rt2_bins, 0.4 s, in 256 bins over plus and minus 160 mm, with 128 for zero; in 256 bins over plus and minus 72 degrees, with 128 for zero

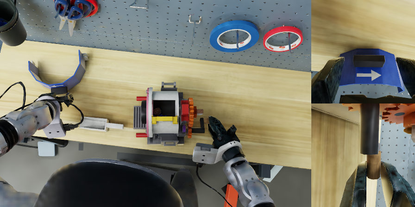R 249 -149 73, 76 45 -47, 49 7 87, 15. L 263 282 47, 48 13 -87, -27 96 0, 67. Camera 105 -19 811, 23 3 -97, 14 -99 0

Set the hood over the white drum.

0 128 128 128 128 128 128 228 136 130 122 128 128 128 45
